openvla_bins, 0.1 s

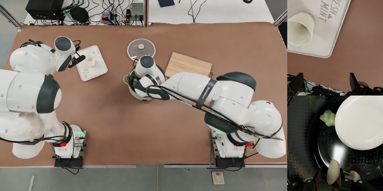R -42 -128 1063, -16 11 98, 20 98 -8, 41. L -514 -296 1019, -36 -12 92, -76 61 -22, 89. Camera 1037, -1 -35 -94

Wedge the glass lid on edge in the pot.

130 127 118 128 128 128 114 128 128 128 128 128 128 254
